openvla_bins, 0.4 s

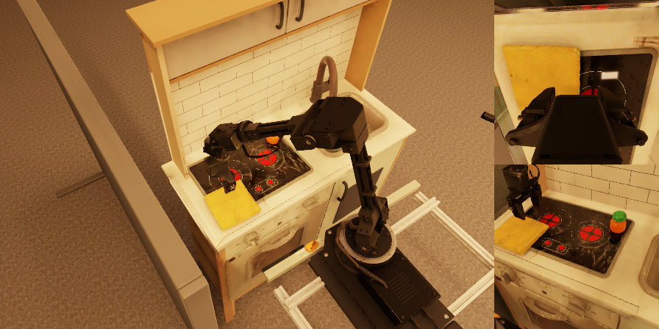R -57 37 908, -1 60 80, -51 -69 52, 54. Camera 853, 0 -61 -79

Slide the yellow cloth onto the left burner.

128 139 141 128 128 128 248
